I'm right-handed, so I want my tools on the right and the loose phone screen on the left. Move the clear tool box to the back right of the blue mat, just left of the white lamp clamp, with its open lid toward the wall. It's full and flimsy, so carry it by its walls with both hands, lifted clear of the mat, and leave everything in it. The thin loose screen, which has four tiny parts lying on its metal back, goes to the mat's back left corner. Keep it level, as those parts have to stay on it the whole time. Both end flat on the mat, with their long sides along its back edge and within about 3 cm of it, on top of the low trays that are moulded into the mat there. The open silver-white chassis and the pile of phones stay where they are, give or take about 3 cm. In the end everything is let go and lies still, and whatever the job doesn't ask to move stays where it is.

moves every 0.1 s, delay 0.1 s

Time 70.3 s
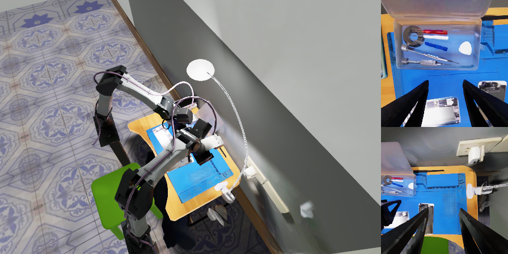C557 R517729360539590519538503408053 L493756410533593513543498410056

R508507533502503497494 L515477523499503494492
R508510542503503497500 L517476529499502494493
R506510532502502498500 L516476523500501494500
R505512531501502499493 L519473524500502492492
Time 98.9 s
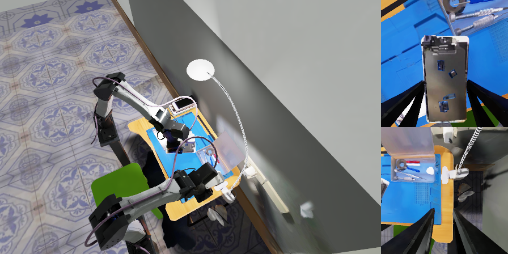C557 R514738323537590522542504410031 L488757386530595501500501400070

L515482522498527495500
L515484522498528495500
L515484521498528495500
L515485520498528494500
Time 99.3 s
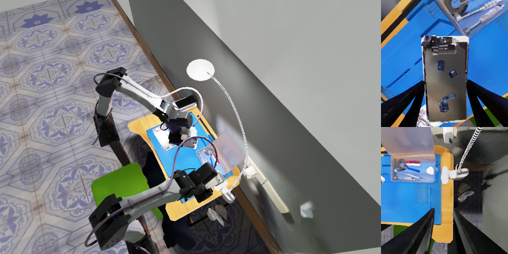C557 R514738323537590522542504410031 L491757395528596494477500403070

L515487519498528494500
L516489520498528494500
L517492520497528495500
L517496520497528496500
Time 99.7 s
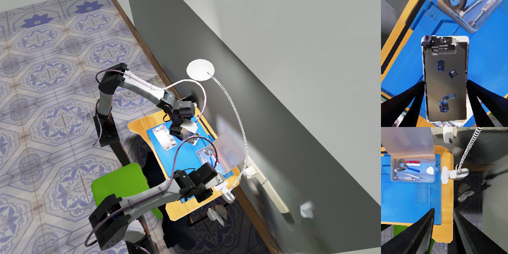C557 R514738323537590522542504410031 L494756403527595486454500411070

L515499520498528497500
L513500520498528497500
L513499520498528497500
L512499520497528497500
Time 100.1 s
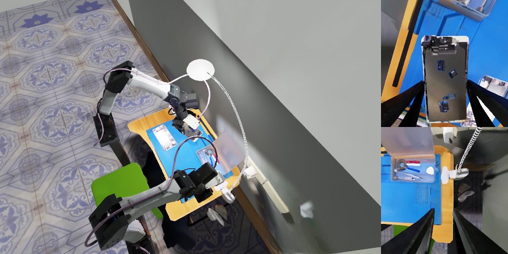C557 R514738323537590522542504410031 L497759411522595480434499425070

L511499520497527497500
L509500518497525497500
L505498510497519498500
L504499506497516498500
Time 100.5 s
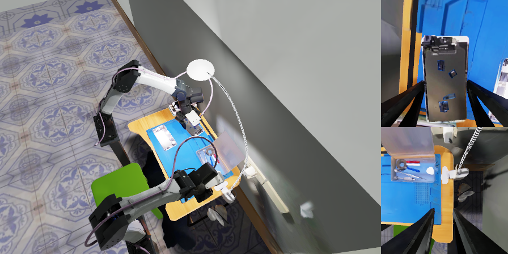C557 R514738323537590522542504410031 L500761419518595475419500441070

L504499504496513498500
L505499503496510498500
L504501501496507498500
L504501501496504498500
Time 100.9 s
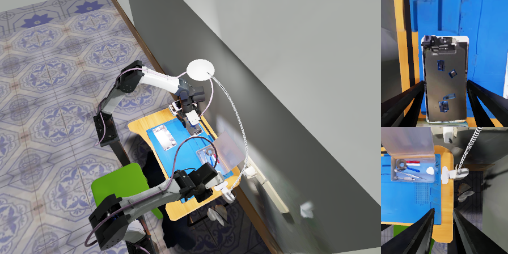C557 R514738323537590522542504410031 L500763420515595473413500450070

L504501500496503498500
L505499499496502498500
L505500499496501498500
L506501499496500497500
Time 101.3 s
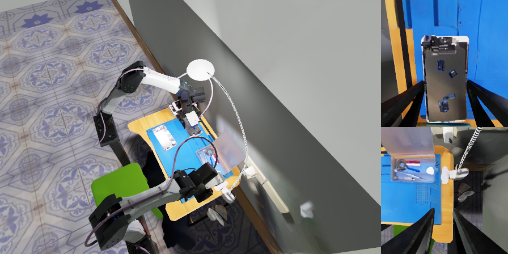C557 R514738323537590522542504410031 L499765420514595473412499453070

L507499499496500497500
L506499499496500498500
L505500499496500498500
L505498499496499498500
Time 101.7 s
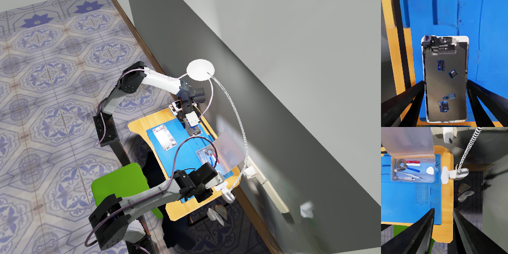C557 R514738323537590522542504410031 L500766420513595472412499453070

L505497499496499498500
L505497499496499498500
L505497499496499498500
L505497499496499498500
L505497499497499498500
L505497499497499498500
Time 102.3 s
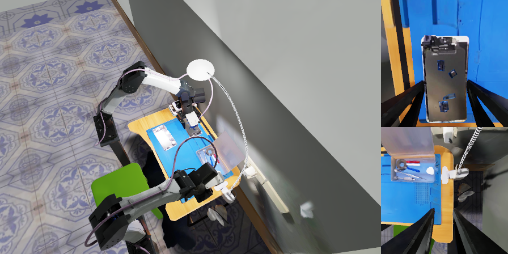C557 R514738323537590522542504410031 L500767420513595471412498453070

L505497499498500498500
L504497499
L504497499
L504496499
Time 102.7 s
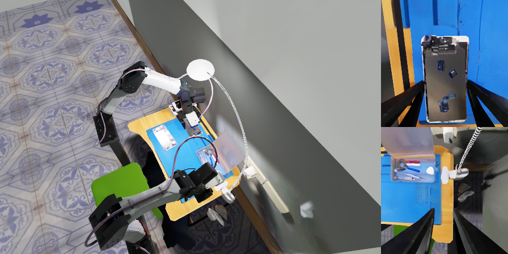C557 R514738323537590522542504410031 L500767420514595470412498453070

L504496499
L504496500
L505498500
L506499500
L506499500499500498519
L505499500499500498519
L505498500500500498513
L504498500
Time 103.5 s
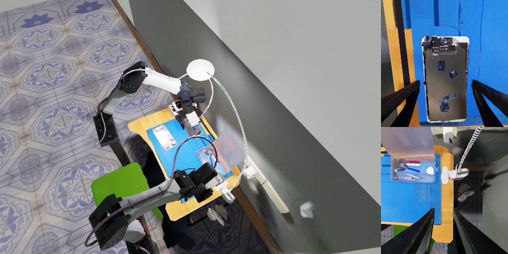C557 R514738323537590522542504410031 L500767420514594470412498453088

L503498500
L503498500
L506489501500499497500
L509479501500500494500
L509475501500500495500
L507471501500500495500
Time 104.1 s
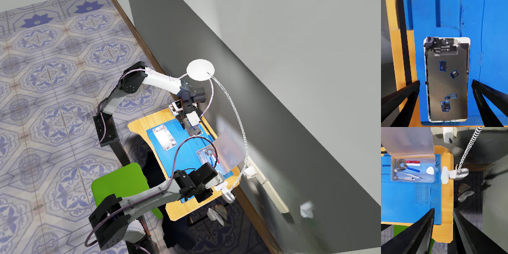C557 R514738323537590522542504410031 L501766420515594470412499453088

L502464499500500496500
L493460497
L487452495
L485446493
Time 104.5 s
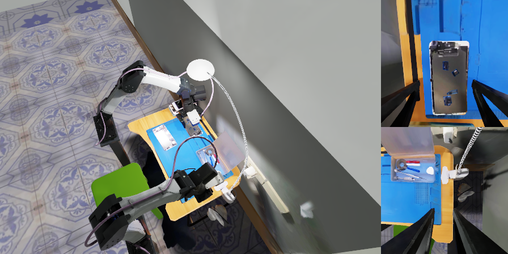C557 R514738323537590522542504410031 L502760420517594470412501453088

L482449492
L479457491
L480469492
L481478492
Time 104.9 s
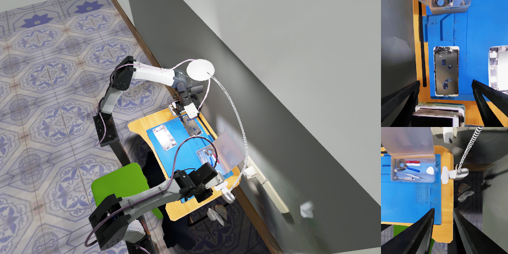C557 R514738323537590522542504410031 L499748419521593471412505453088

L485488492499499503500
L487494493499499503500
L489497494499499503500
L489499495499499503500
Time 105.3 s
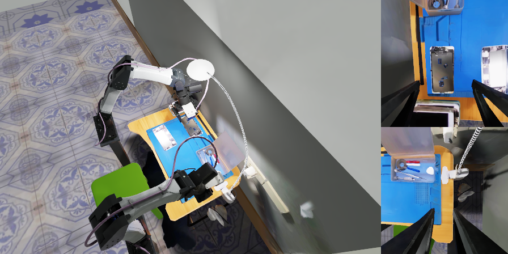C557 R514738323537590522542504410031 L497747419518594470412502453088

L490499495499499503500
L491498495499499503500
L492497495
L493496495
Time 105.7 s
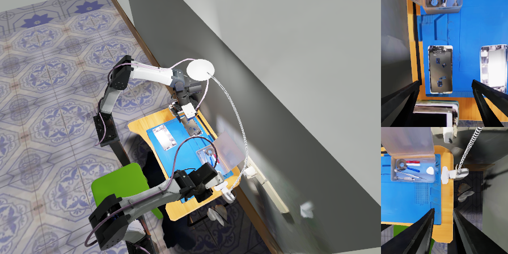C557 R514738323537590522542504410031 L496748419517594470412501453088

L493496495
L493496495
L494496495
L494496495
L494496495
L494496495
L494496495
L495496496
L496496497
L497496499
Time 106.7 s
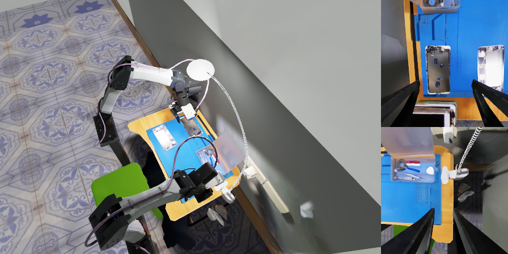C557 R514738323537590522542504410031 L495748418515594470412499453088

L498496500
L498496500
L499495500
L499495500
L499495500
L499495500
L499495500
L499495500
L499495500
L499495500
L500494500
L500494500
L500494500
L500494500
L500494500
L500495500
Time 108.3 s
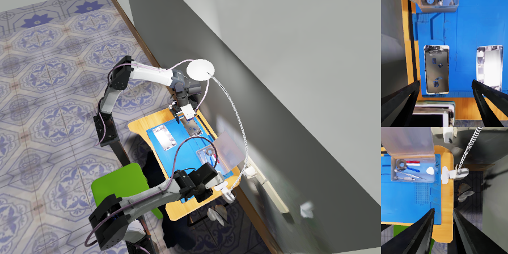C557 R514738323537590522542504410031 L494748418515594470412499452088

L500496500
hold
hold
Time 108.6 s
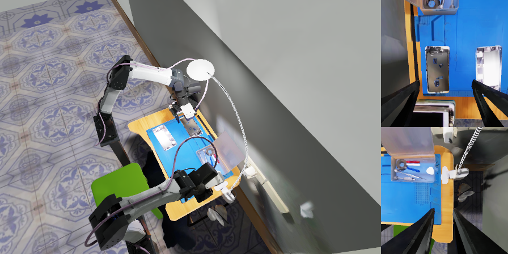C557 R514738323537590522542504410031 L495747417516594470412500452088

done
